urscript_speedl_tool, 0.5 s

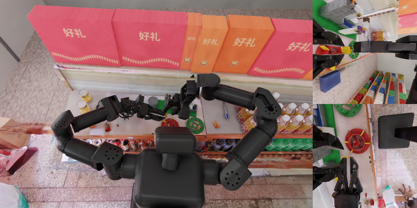R 84 940 527, -37 93 4, -92 -37 10, 41. L 50 989 523, 93 37 -9, -10 1 -99, 21. Camera 1088, 1 85 53, 100 -1 0

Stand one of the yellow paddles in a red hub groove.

speedl(in_tool([-0.003, 0.001, 0.020, 0.00, 0.00, -0.01]), a=5) # right
rq_move(217) # right
speedl(in_tool([0.000, 0.000, 0.000, 0.00, 0.00, 0.00]), a=5) # left
rq_move(230) # left
